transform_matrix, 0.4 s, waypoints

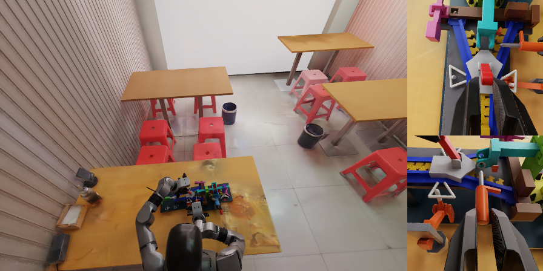R 296 -21 87, 87 5 -48, 8 -100 4, 11. L 367 31 122, 7 -56 -83, -99 -13 0, 10. Camera -74 -67 1085, 67 -2 -74, -6 -100 -3
right matrix: 0.478 0.080 0.875 0.296 0.071 -0.996 0.052 -0.021 0.875 0.037 -0.482 0.087; gripper: 0.011
left matrix: 0.113 -0.991 0.071 0.367 -0.820 -0.133 -0.557 0.031 0.561 0.005 -0.828 0.122; gripper: 0.010

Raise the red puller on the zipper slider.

right matrix: 0.478 0.079 0.875 0.296 0.070 -0.996 0.052 -0.021 0.876 0.036 -0.482 0.087; gripper: 0.000
left matrix: 0.105 -0.992 0.073 0.367 -0.810 -0.127 -0.572 0.020 0.577 0.001 -0.817 0.127; gripper: 0.008
